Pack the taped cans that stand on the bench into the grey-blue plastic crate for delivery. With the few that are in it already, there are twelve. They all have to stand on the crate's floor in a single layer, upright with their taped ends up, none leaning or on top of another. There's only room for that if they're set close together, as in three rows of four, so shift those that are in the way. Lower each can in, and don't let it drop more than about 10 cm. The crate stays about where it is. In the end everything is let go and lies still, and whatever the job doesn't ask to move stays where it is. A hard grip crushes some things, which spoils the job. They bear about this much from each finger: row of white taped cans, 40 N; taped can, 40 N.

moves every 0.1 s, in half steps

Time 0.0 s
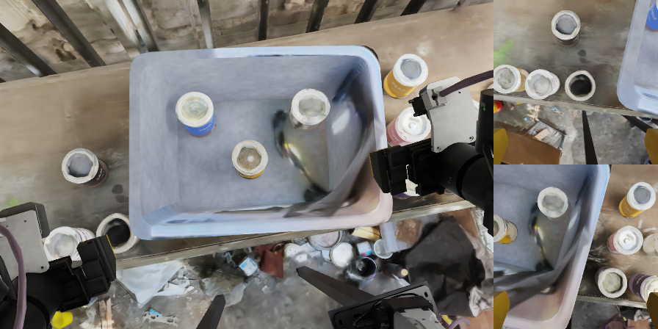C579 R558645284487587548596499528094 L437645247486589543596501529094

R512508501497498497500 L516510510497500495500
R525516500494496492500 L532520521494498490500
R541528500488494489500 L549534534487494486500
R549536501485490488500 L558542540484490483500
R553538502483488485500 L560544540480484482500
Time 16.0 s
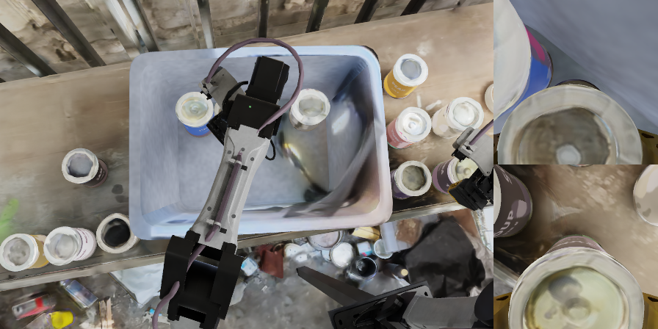C579 R608707284480596521569499572072 L492708317474590534574495568068

R498500499500500500495
R498500499500500500495
R498500499500498500505
L502500501500500500514
L503500503501500498510
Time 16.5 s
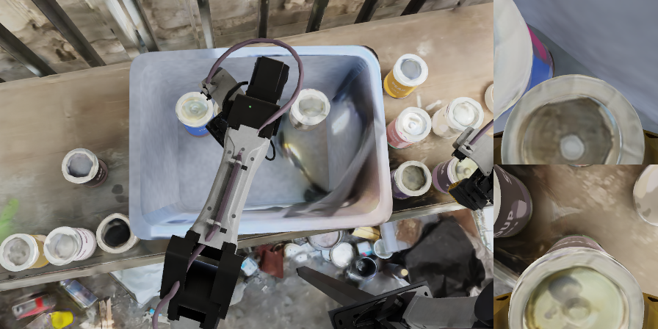C579 R608707284480596521569499572072 L492709316474591533574496568076

L508484500502500499505
R499500502 L513464499
R504486501502500499500 L510432492505500495500
R508470500 L509404490506498493500
R510464501 L509392496510498492500
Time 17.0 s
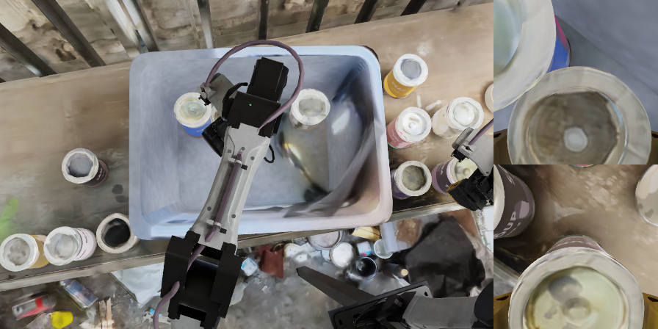C579 R608707283479596519569501573072 L490707311472593525573504568078

R500422508507500496500 L497370489511492488510
R494380521510500492500 L479356472510488486510
R483348535515500490500 L459346458511482482511
R474338543518502488500 L441340456515476481506
R485386533515504491500 L459368477519480482500
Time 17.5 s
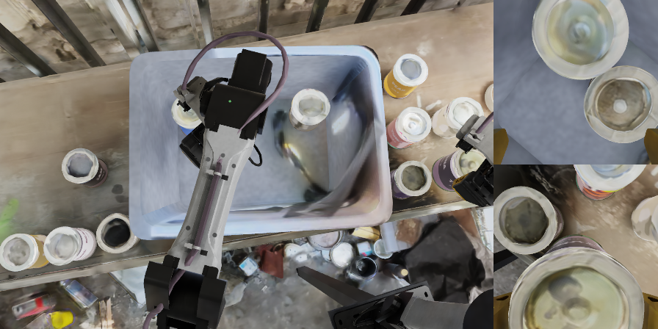C579 R601687284478596518566501575072 L482691301472595515568509573093

R476394529512506493500 L460380473519478482500
R460386525507506496500 L458388456513478483500
R449382528509506496500 L452390448513476483500
R453394529512508493500 L452388456519476482500
R455410521510510494500 L457394458521478485500
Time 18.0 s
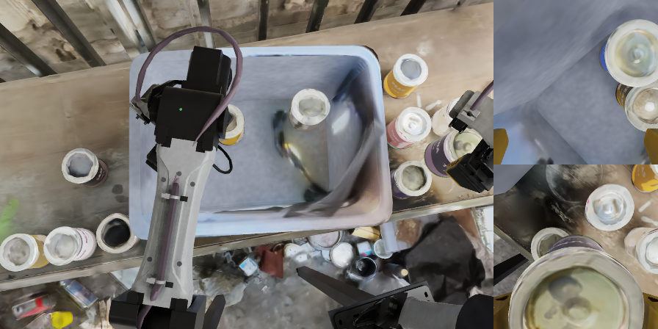C579 R589670288477596518565501576072 L471678293475596511559506581093

R471428515509510496500 L474420464516484486500
R467432516514510495500 L473432462516484486500
R455436515514508495500 L467436452514482487500
R438428515516506496500 L457432443512480485500
R458434512516508496500 L469436455514484487500
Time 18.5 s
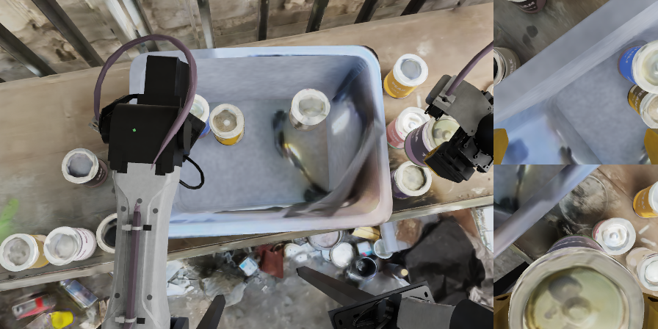C579 R577662291477595520564499577072 L462670285479597511550501587093

R457442514514510495500 L467442454514484487500
R450448516511510497500 L466452448511482488500
R435448520511508499500 L456454439511480488500
R456456517511510499500 L470454451513484489500
R456466519506512500500 L470462449511486488500
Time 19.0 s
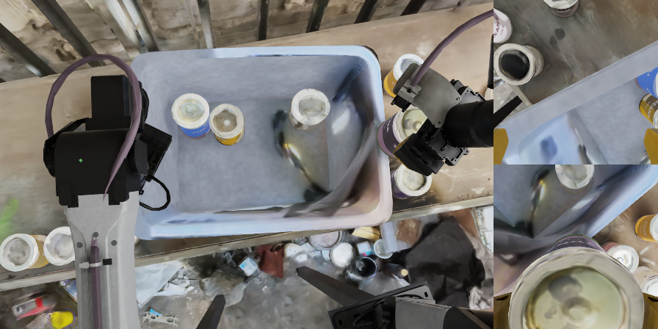C579 R563656293477595523563497577072 L453666276481598509540499592093

R448476524502512499500 L467474444505486489500
R432478530500510500500 L457480437503484488500
R454484527500510500500 L471478453506488491500
R458492526498512499500 L476486450505490489500
R452496527499512498500 L477496446501490488500
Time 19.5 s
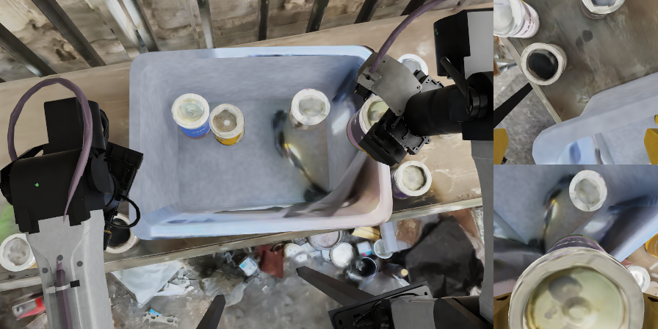C579 R550656296477595520563499577072 L444668267486599502530502595093

R434502530497508497500 L466506439497486487500
R454500525499510498500 L479498455503490490500
R458506526501510498500 L482504460506492491500
R453508529504510499500 L482512458509490490500
R436514533504508499500 L473520452509486490500
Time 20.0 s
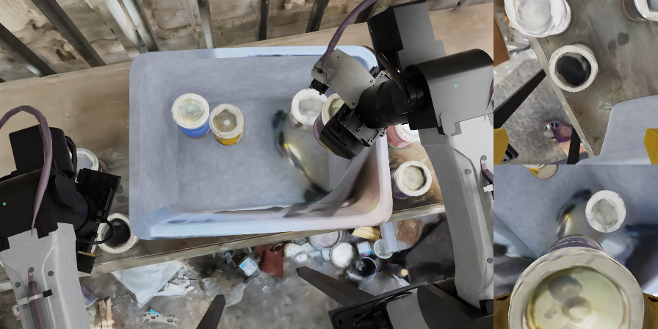C579 R536660298477596516563502578072 L436675257492600494520507598093

R454510527502508499500 L482508464510490492500
R457516530504510499500 L490516477512492493500
R453518537509510498500 L493528486514492493500
R441526534506508500500 L492542481512490493500
R458528524501508498500 L498526485510492494500
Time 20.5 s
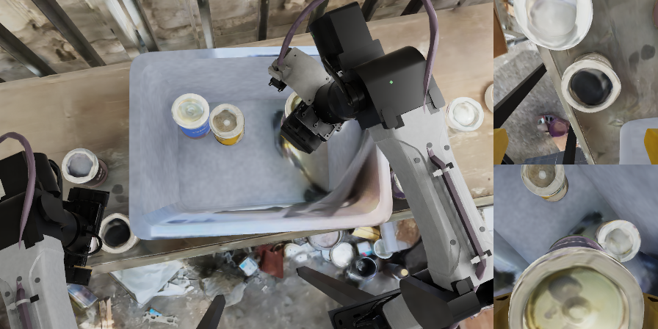C579 R523665302477596516562502578072 L431686251497600493513508599093

R470540527503508497500 L509522498512492495500
R478544529505508497500 L515522512515492498500
R477548525505508497500 L519526513513490497500
R482542522503506497500 L522520512511490497500
R488536522503506497500 L519516513509490496500
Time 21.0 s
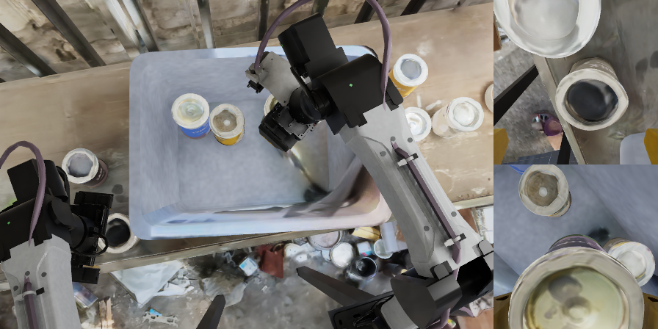C579 R516674305476595518563501578072 L431694252498600494509506599093

R497520520503506497500 L518506511509492496500
R501518519503506497500 L517504513509494496500
R501516521505506497500 L517506513509494496500
R499520520505506497500 L519508515509494496500
R499518518505504497500 L519508513507494496500
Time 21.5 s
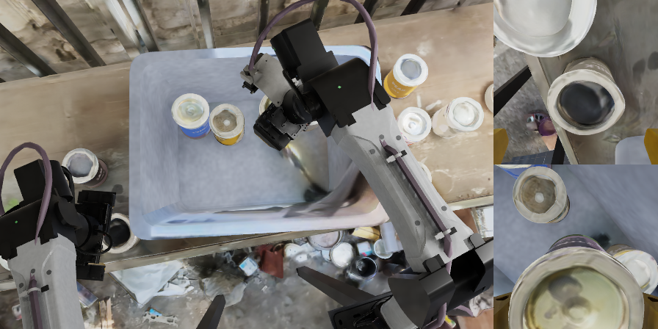C579 R514678306476595519563500577072 L432696253498600496507504600093

R501518519503504497500 L517508513507496496500
R501518521503504497500 L517510513507496496500
R501518521505506497500 L517512513505496495500
R504512518504504499500 L518508511505496495500
R507506514 L514502510505496497500
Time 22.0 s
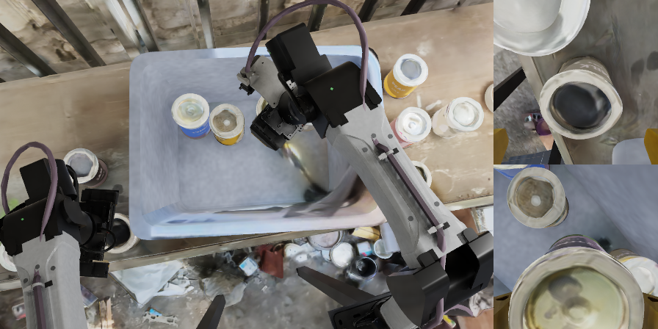C579 R513681307476595520563500577072 L433698254499600497506503600093

R507500514 L514498508505496497500
R506498516504504499500 L512498509505498497500
R506496516505504497500 L513498507505498497500
R507496514 L513498507507498498500
R505496512 L511498507507498498500
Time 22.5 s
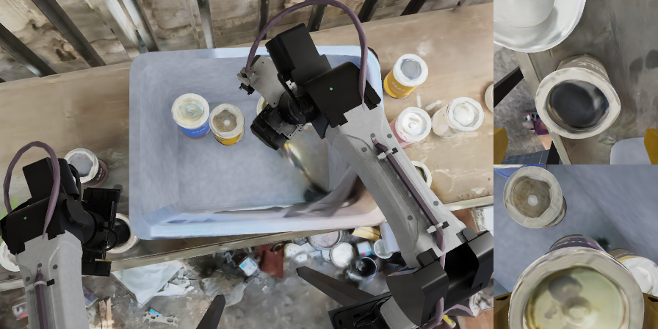C579 R513682307477595521564498577072 L434699254500600497505503600093

R503496511 L507496504
R501494511 L503492503
R500492508 L501492502
R498492506 L501492502
R499492504 L500492500
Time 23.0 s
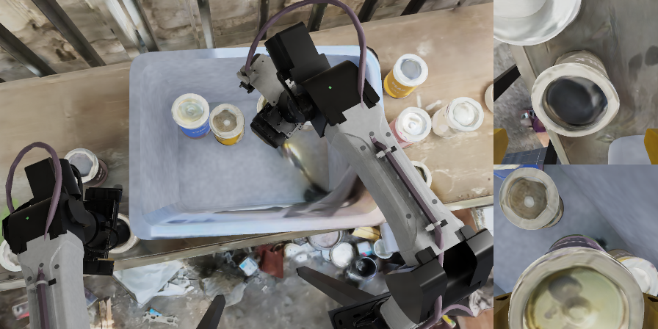C579 R513682308478595521564498577072 L435699255501600498504502600093

R499494502 L500492500
R499496502 L498494499
L498496499
hold
hold
R497506503499504502500 L500514494498500499500
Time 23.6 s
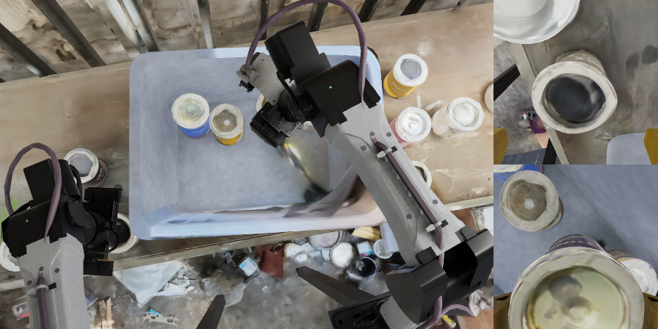C579 R513681309478595522564497577072 L435699255500600500504500600093

R494512509499508502500 L500528485496500499500
R493520511500512500500 L500546485
R494528509496516499500 L499554489
R497538505497514497500 L497552495
R498546501495512497500 L497548497
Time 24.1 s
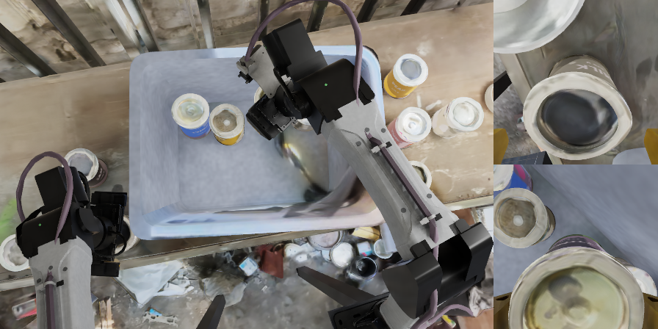C579 R512683313478594527570497571072 L435706254500600501505499600093

R501562496495508497500 L496544499
R503582488491504496500 L496544499495500497500
R503594490491500494500 L499538496493500496500
R503596495491500494500 L500528494493500496500
R503586495493500494500 L500524494493500496495
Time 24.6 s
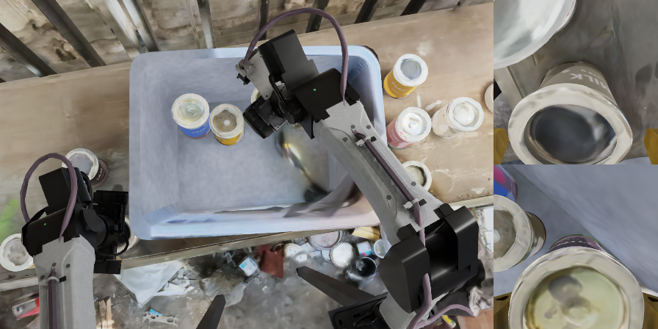C579 R511694316477593529572496569072 L435709255499600503505498600092

R506574493493498494500 L500522494493500496495
R507560489493498494500 L500522494493500496490
R507550487493498494500 L500522494493500496490
R506544485493498494500 L500518494492500498490
R508546484491498494500 L497510495496500499490
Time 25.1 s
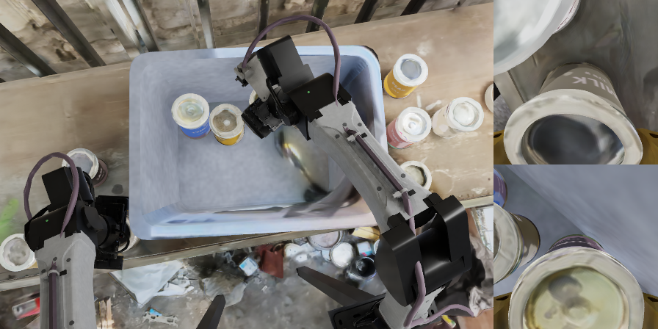C579 R510699317477593530572496569072 L435712255501600500505500600075

R508546484491498494500 L496504499498500499490
R508544484491498494500 L496502501500500500490
R507544481491498494500 L495484505501500502490
R507544481491498494500 L494468507503500503495
R509544482491498494500 L490438508505504503495
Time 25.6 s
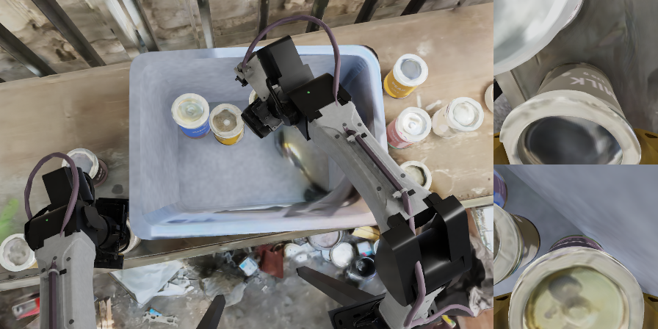C579 R510699318477592530573496569072 L435711253502600497505502600072

R509544482491498494500 L482410512507506504495
R509544482491498494500 L477398523513508507505
R509544482491498494514 L475388523516516508500
R507544481491498494512 L479382515516522508500
R509542480491498494507 L478376513516528508500
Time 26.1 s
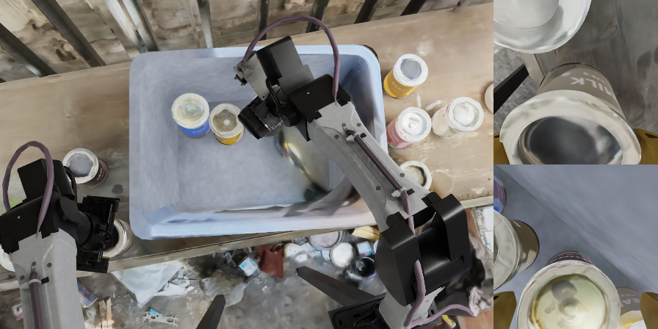C579 R509699319476592532573495569084 L433697253503600495511505599072

R512528476489498493500 L479374511516532508500
R515516475489498493500 L480376507516536508500
R515504473491498494500 L482382504514536508500
R527464470491500494500 L491376502518542511500
R539426463489502495500 L502372501520546511500
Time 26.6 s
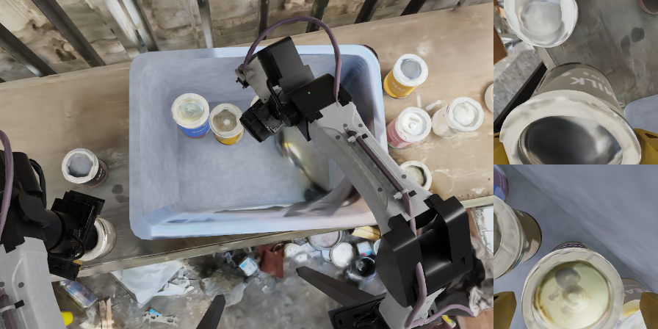C579 R512700314479594525572497569084 L431678252503600496531503595072

R562396485495510497507 L515380504525546515500
R574362526510520503507 L529386510530546518500
R579362537515522506506 L540406515530542518500
R576384534514522504500 L549422519527538515500
R570406525508520502500 L550434521522534512500
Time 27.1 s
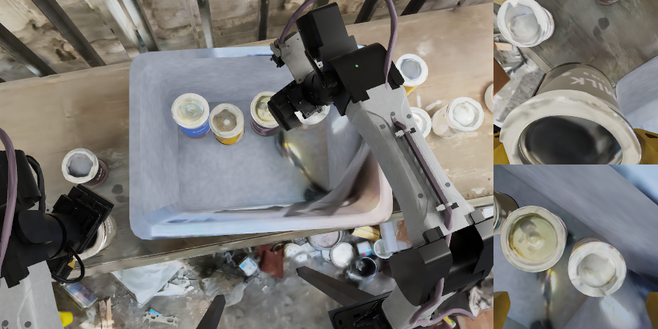C579 R526682317484596525580498559093 L437664255497600508553495585072

R548434515508514502500 L535446515518526509500
R547440517504516501500 L539452518516526508500
R557442513498518499500 L546456522514528508500
R567432522500522500500 L558454532514532508500
R553458520500518500500 L542460521513524505500
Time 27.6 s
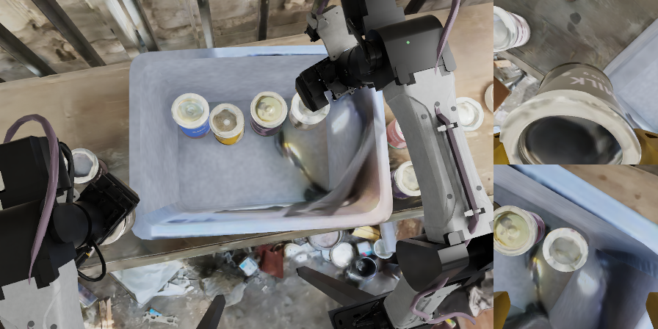C579 R538669320488596527587497549093 L446660260497599513567493574072

R552468516500520500500 L539472525509524504500
R558466509498520499500 L544482530507528504500
R574454511500526500500 L556486539505534503500
R555464510502520501500 L540486529505526503500
R558474515506520502500 L542488530505524503500
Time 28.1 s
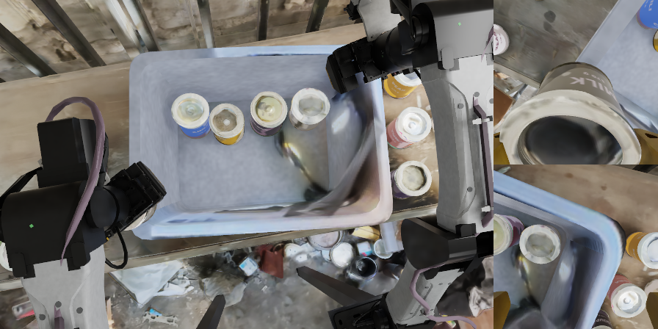C579 R549662323491595529593497537093 L454660265498599513577493563072

R565484513506520502500 L547488533505528503500
R583482516508526500500 L557490542505532503500
R588492519508528500500 L559496542503534503500
R586500520506528500500 L559500542503534503500
R585510516500526500500 L559500542503534503500
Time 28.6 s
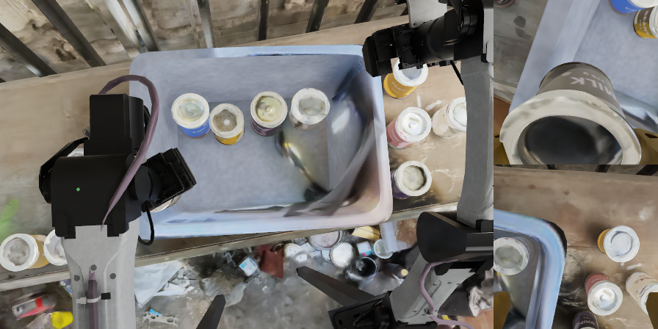C579 R565661328496594534598496521093 L465663273500599512588495547072

R558512507498518499500 L542494530503526503500
R552528514496518501500 L541498532503526503500
R554538516494520500500 L545504533503528503500
R567552520491524502500 L556512539501532502500
R552544514492518500500 L544506530501524502500
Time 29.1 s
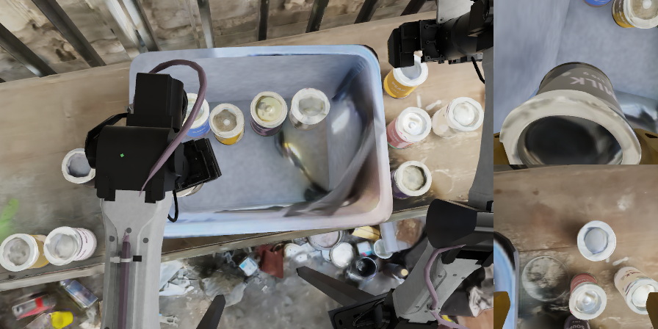C579 R577667331500595531600497508093 L474668279501600508594497533072

R543550511491518502500 L539512531501524502500
R534556513489518503500 L541518533499526502500
R540574515484522504500 L549528540497532503500
R533564509485518502500 L540520529499526502500
R520556509489516503500 L537522524498524501500
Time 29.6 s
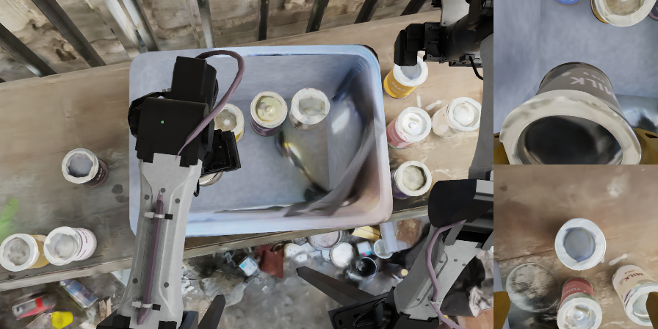C579 R584680334502597523600499497093 L481677284500600502598499519072

R510542511493514502500 L533518523499522502500
R508546510493514502500 L535522526499522502500
R506552508491512504500 L534524521499520502500
R505546503491512504500 L528514520502518501500
R504532499491508502500 L522498518506512500500
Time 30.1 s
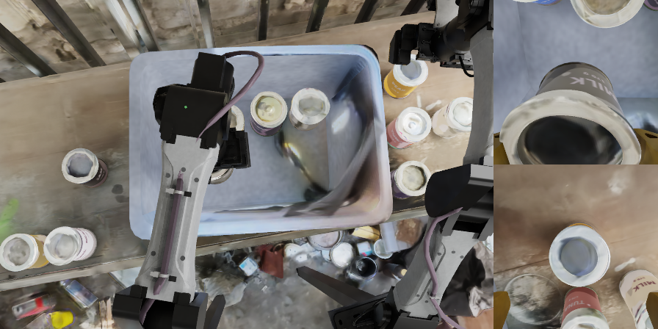C579 R584688336501598519600500491093 L485684287500600497600501509072

R504528499493508502500 L520494518508512500500
R504524501496506501500 L520494518508510500500
R504520501496506501500 L522498518506510500500
R504522499496506501500 L520502518506510500500
R504526499494504500500 L520500518506510500500
